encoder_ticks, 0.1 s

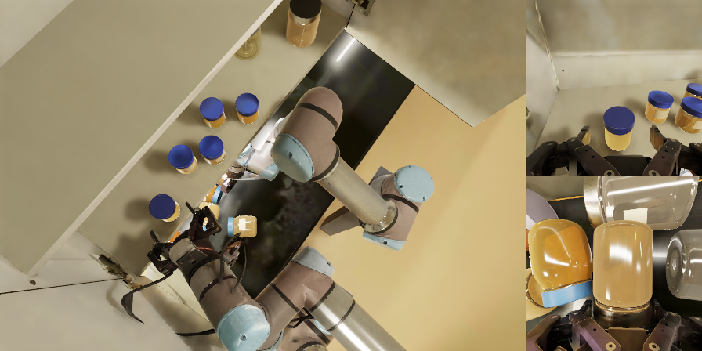R joints 97 -38 113 -167 -75 186, 519 43 34, 0 26 -97, 3 -97 -26, 87. L joints 82 -124 127 -153 -95 183, 443 271 692, 84 -20 -50, -23 -97 0, 88. Camera 233 227 1420, 14 -20 -97, -81 -59 0
3150,1615,3330,153,1190,4160,87,2983,633,3491,309,970,4132,88

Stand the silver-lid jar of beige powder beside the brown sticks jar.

3149,1611,3329,158,1190,4160,48,2983,633,3491,309,970,4132,88
